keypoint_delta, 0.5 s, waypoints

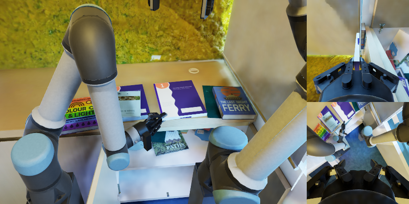R 43 120 410, 0 100 0, 87 0 -49, 85. L 45 721 816, 78 -6 62, 4 100 5, 17. Camera 1183, 0 61 79, 100 0 0

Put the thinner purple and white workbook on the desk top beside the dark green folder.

R500499499501500501501500501 L490529512503493494505527498
